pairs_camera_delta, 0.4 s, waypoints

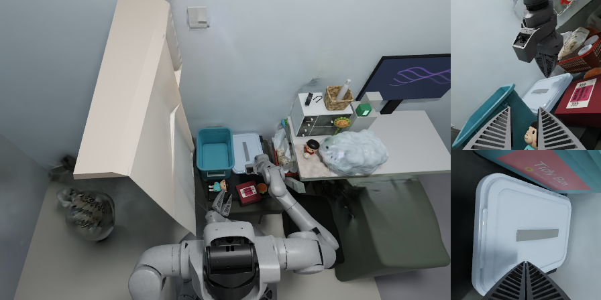R 173 50 1478, -10 -17 98, -17 -97 -19, 0. L 4 218 1303, 31 -75 58, 67 61 43, 36. Camera 1352, 1 -52 -86

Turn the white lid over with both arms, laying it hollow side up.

R: position x=+0 y=+4 z=+15 rotation rx=-1.0 ry=-0.3 rz=+1.2 | L: position x=+0 y=+0 z=+0 grip=+1
